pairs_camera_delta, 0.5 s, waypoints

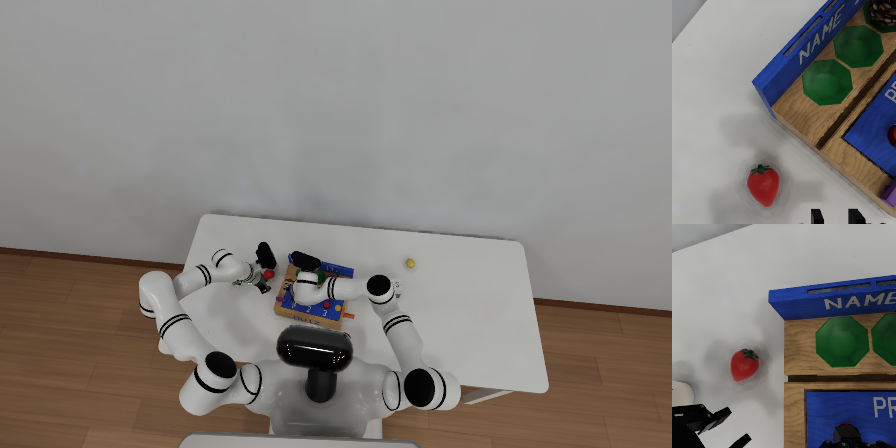R -148 241 1339, -21 22 95, 93 35 12, 0. L -255 221 1358, 17 34 92, 45 81 -38, 25. Camera 1396, 1 -51 -86

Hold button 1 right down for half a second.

R: position x=-1 y=+2 z=+1 rotation rx=-0.2 ry=+0.0 rz=-0.2 | L: position x=-23 y=-8 z=+33 rotation rx=+2.4 ry=-4.4 rz=-19.6 grip=+1
